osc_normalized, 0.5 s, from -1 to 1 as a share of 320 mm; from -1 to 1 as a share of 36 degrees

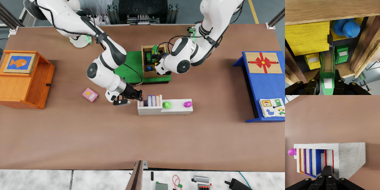R 601 8 226, 12 56 -82, 1 -82 -57, 0. L 278 115 191, -64 -31 -71, 12 -95 30, 25. Camera 853 32 1049, -32 -1 -95, 0 100 -1

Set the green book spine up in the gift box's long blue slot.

[0.000, 0.000, 0.000, 0.000, 0.000, 0.000, 1.00, -0.001, 0.000, 0.001, -0.002, -0.006, -0.002, 1.00]
